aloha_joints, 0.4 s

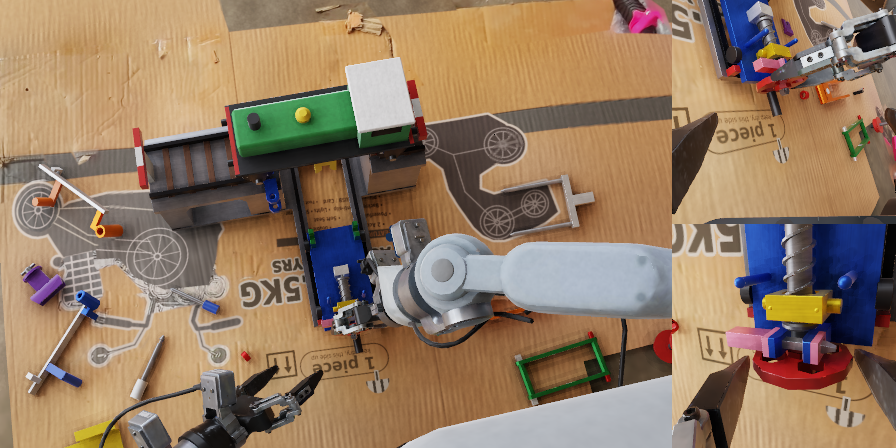R joints -31 55 -57 91 116 -19 38, 264 2 50, 0 39 -92, -1 -92 -39, 69. L joints 90 -45 3 -88 -65 0 29, 218 93 114, 47 -77 -44, -27 -60 76, 101. Camera 110 65 1206, 26 -6 -96, -22 -98 0
[1.576, -0.793, 0.054, -1.543, -1.138, -0.004, 0.508, 1.00, -0.543, 0.960, -0.999, 1.585, 2.033, -0.325, 0.664, 0.68]

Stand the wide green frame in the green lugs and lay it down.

[1.576, -0.793, 0.054, -1.543, -1.138, -0.004, 0.508, 1.00, -0.517, 0.880, -0.977, 1.704, 2.079, -0.339, 0.717, 0.68]
